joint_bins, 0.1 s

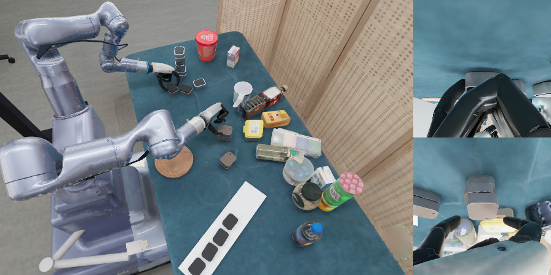R joints 90 -102 -4 -74 -25 56 -76, 496 17 81, 51 -29 -81, 50 86 0, 61, tips 8 88 127, -2 137 145, -13 80 91, -31 83 85, -46 81 73. L joints -54 -91 45 -87 26 85 -46, 359 356 16, 18 -66 -73, 96 27 0, 46, tips 13 93 120, 31 132 139, 33 73 86, 42 80 64, 58 79 56. Camera 252 -503 907, 17 50 -85, 95 -32 0

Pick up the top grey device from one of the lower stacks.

128 128 128 128 128 128 128 166 128 128 128 128 128 128 128 128 128 128 128 128 128 128 128 127 128 128 128 129 128 128 65 128 128 128 128 128 128 128 128 128 128 128 128 128 128 128
